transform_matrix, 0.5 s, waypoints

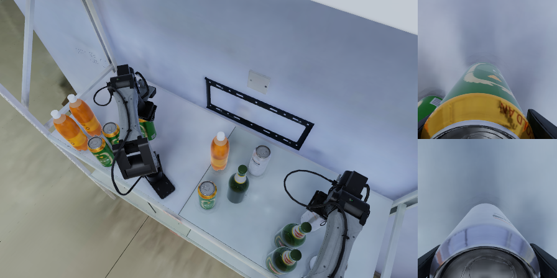R 345 -208 175, 27 5 -96, 27 -96 3, 66. L 92 470 179, 17 13 -98, 55 -84 -2, 66. Camera -83 -144 1029, 31 38 -87, 78 -63 0
right matrix: 0.925 0.267 0.270 0.345 0.264 -0.963 0.049 -0.208 0.273 0.026 -0.962 0.175; gripper: 0.066
left matrix: 0.818 0.548 0.173 0.092 0.532 -0.836 0.133 0.470 0.217 -0.017 -0.976 0.179; gripper: 0.066

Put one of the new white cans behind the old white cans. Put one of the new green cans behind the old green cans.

right matrix: 0.878 0.302 0.371 0.353 0.288 -0.953 0.094 -0.273 0.382 0.025 -0.924 0.188; gripper: 0.026
left matrix: 0.841 0.491 0.229 0.064 0.451 -0.869 0.206 0.533 0.300 -0.070 -0.951 0.186; gripper: 0.025
